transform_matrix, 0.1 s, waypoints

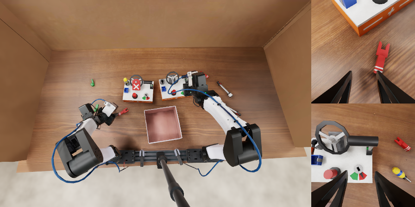R 389 -171 121, 60 8 -79, 14 -99 1, 50. L 262 283 31, 52 -38 -76, -63 -77 -4, 43. Camera 31 33 899, 31 -1 -95, -2 -100 0
right matrix: 0.785 0.142 0.602 0.389 0.119 -0.990 0.078 -0.171 0.607 0.010 -0.794 0.121; gripper: 0.050
left matrix: 0.574 -0.635 0.517 0.262 -0.507 -0.771 -0.385 0.283 0.643 -0.041 -0.765 0.031; gripper: 0.043

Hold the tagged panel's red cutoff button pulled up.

right matrix: 0.784 0.143 0.604 0.389 0.115 -0.990 0.085 -0.171 0.610 0.003 -0.792 0.122
left matrix: 0.372 -0.689 0.622 0.256 -0.353 -0.725 -0.592 0.264 0.859 0.000 -0.513 0.041; gripper: 0.044
